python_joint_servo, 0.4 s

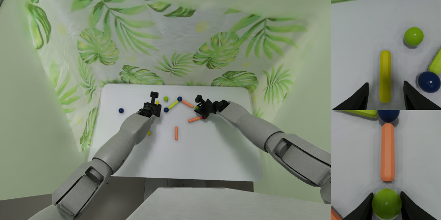R joints -28 -25 63 46 -22 -4 27, 574 -130 19, 33 53 -78, 85 -53 0, 34. L joints 11 22 -41 -66 39 24 -14, 573 138 57, 59 -14 -79, -23 -97 0, 44. Torso joints -50. Base. Head 0 66. Camera 159 63 984, 39 1 -92, 0 -100 -1
right.servo_j([-0.481, -0.440, 1.095, 0.795, -0.387, -0.069, 0.474])
right.gripper.move(0.034)
left.servo_j([0.191, 0.377, -0.714, -1.160, 0.673, 0.425, -0.238])
left.gripper.move(0.044)
torso.move(-0.050)
base.move(0.000, 0.000, 0.000)
head.move(0.001, 1.154)

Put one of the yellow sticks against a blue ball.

right.servo_j([-0.487, -0.430, 1.096, 0.785, -0.385, -0.068, 0.474])
right.gripper.move(0.023)
left.servo_j([0.233, 0.338, -0.732, -1.043, 0.658, 0.374, -0.199])
left.gripper.move(0.045)
